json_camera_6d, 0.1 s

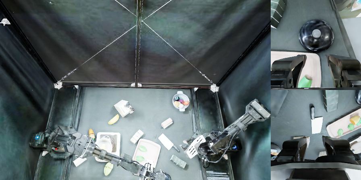R 282 322 1093, -44 20 87, -72 50 -48, 29. L 94 507 1072, 42 54 74, -30 84 -45, 41. Camera 1254, 1 -45 -89
{"right": {"position": [0.282, 0.322, 1.093], "rotation": [0.530, 0.845, 0.074, -0.724, 0.496, -0.479], "gripper": 0.029}, "left": {"position": [0.094, 0.507, 1.072], "rotation": [0.859, 0.034, -0.511, -0.299, 0.844, -0.446], "gripper": 0.041}}

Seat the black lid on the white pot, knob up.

{"right": {"position": [0.281, 0.324, 1.091], "rotation": [0.531, 0.845, 0.068, -0.728, 0.495, -0.474], "gripper": 0.030}, "left": {"position": [0.106, 0.509, 1.059], "rotation": [0.833, 0.042, -0.552, -0.332, 0.835, -0.438], "gripper": 0.042}}
